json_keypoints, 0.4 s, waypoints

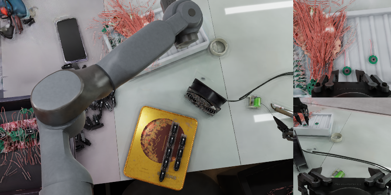R 299 -345 156, 78 20 -59, 26 -97 1, 102. L 596 -40 57, 24 3 -97, 14 -99 1, 38. Camera 186 93 1000, 24 -4 -97, -16 -99 0
{"right": {"points": [205.5, -370.0, 226.7, 283.1, -286.6, 155.0, 315.0, -404.1, 156.3]}, "left": {"points": [568.2, -43.2, 173.2, 600.5, -68.7, 56.8, 592.3, -11.1, 56.4]}}

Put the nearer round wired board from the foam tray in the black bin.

{"left": {"points": [568.7, -43.6, 173.2, 600.5, -65.9, 56.8, 593.4, -14.9, 56.5]}}
